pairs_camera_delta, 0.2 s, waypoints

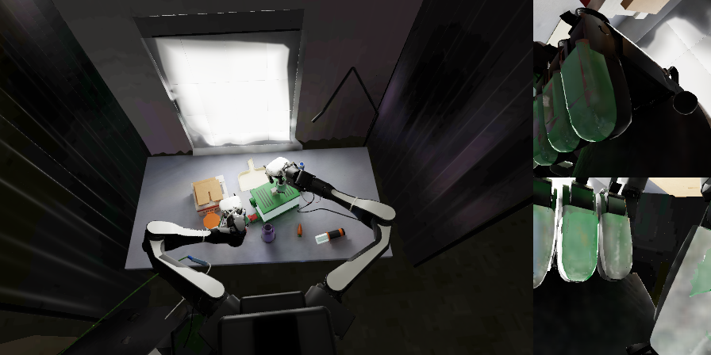R 38 38 1253, -57 70 44, 47 71 -52, 40, tips 47 104 70, 48 39 74, 23 73 8, 36 71 -7, 49 71 -22. L -112 170 1289, 53 18 83, -45 -77 45, 59, tips 25 -115 78, 26 -29 82, 18 -73 13, 35 -70 1, 50 -70 -13. Camera 1280, -2 -51 -86

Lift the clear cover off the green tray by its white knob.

R: position x=+0 y=+5 z=+7 rotation rx=+0.0 ry=+0.0 rz=-0.3 grip=+7 thumb thumb_x=+0 thumb_y=-1 thumb_z=+0 index index_x=+0 index_y=+0 index_z=+0 | L: position x=+0 y=+0 z=+0 rotation rx=+0.0 ry=+0.0 rz=+0.1 grip=+6 thumb thumb_x=+0 thumb_y=+1 thumb_z=+0 index index_x=+0 index_y=-1 index_z=+0
